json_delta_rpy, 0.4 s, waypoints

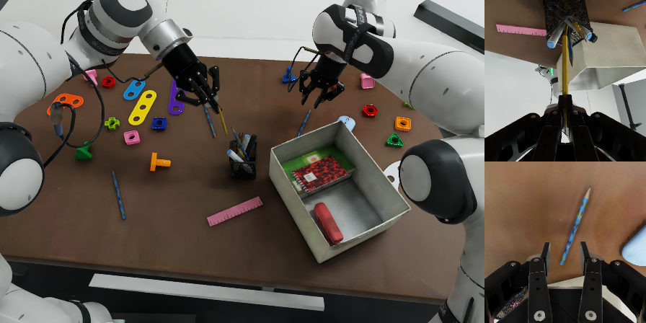R 661 -172 92, -18 27 -95, -9 -96 -25, 38. L 489 81 246, -51 -64 -58, 72 -69 13, 6. Camera -8 -38 847, 51 6 -86, 9 -100 -2

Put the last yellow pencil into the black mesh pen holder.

{"right": {"position": {"x": 13.5, "y": -3.0, "z": -41.8}, "rotation": {"roll": -10.9, "pitch": 7.4, "yaw": -11.8}, "grip": 0.43}, "left": {"position": {"x": 14.3, "y": -20.7, "z": 17.5}, "rotation": {"roll": 4.8, "pitch": 12.8, "yaw": 11.8}, "grip": 0.00}}
